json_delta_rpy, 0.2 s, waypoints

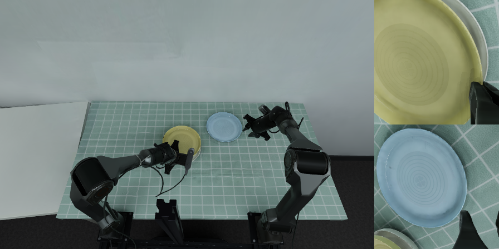R 391 -262 95, 24 28 -93, -60 -71 -37, 28. L 263 74 61, 34 -8 -94, -90 27 -35, 1. Camera -113 3 920, 55 2 -84, 3 -100 -1

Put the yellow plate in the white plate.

{"right": {"position": {"x": -0.1, "y": -0.1, "z": -0.1}, "rotation": {"roll": 0.0, "pitch": 0.0, "yaw": 0.1}}, "left": {"position": {"x": -0.4, "y": -4.9, "z": 4.9}, "rotation": {"roll": -1.4, "pitch": -0.5, "yaw": 0.2}, "grip": 0.00}}
